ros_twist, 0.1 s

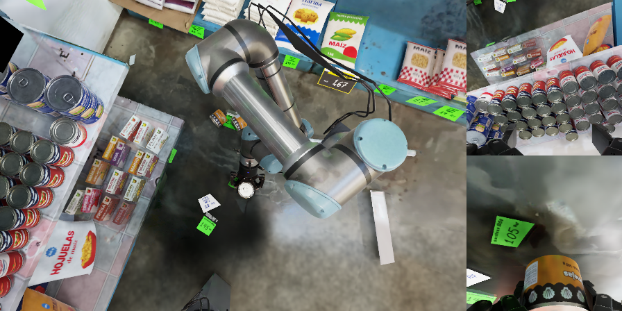R 160 -86 63, -37 52 -77, -82 -57 0, 67. L 373 367 918, 47 1 -88, -1 100 0, 88. Camera 153 -4 1340, 11 -13 -99, -77 -64 0

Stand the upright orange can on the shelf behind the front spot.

right_twist: {linear: {x: 0.095, y: -0.017, z: 0.027}, angular: {x: -0.02, y: 0.00, z: -0.14}}
right_gripper: {position: 0.026}
left_twist: {linear: {x: 0.000, y: 0.000, z: 0.000}, angular: {x: 0.00, y: 0.00, z: 0.00}}
left_gripper: {position: 0.088}
